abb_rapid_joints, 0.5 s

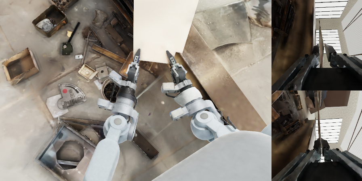R joints -92 72 21 92 -69 -17 32, 422 -298 258, 99 -15 0, 0 0 100, 3. L joints 52 -82 24 -68 -104 -3 21, 481 -209 256, 69 -73 -1, 0 -1 100, 16. Camera 118 28 1201, 25 -15 -96, -53 -85 0
T_ROB_R: MoveAbsJ [-92.2,72.3,20.5,92.5,-68.7,-16.6,31.7], vmax, fine, tool0;
T_ROB_R: g_MoveTo 3.3;
T_ROB_L: MoveAbsJ [52.0,-82.1,23.8,-68.2,-103.7,-3.0,21.5], vmax, fine, tool0;
T_ROB_L: g_MoveTo 16.5;

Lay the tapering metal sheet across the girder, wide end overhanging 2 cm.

T_ROB_R: MoveAbsJ [-92.1,72.3,20.5,92.4,-68.7,-16.6,31.7], vmax, fine, tool0;
T_ROB_R: g_MoveTo 0.0;
T_ROB_L: MoveAbsJ [51.3,-81.5,25.1,-68.7,-105.0,-4.0,21.2], vmax, fine, tool0;
T_ROB_L: g_MoveTo 0.0;
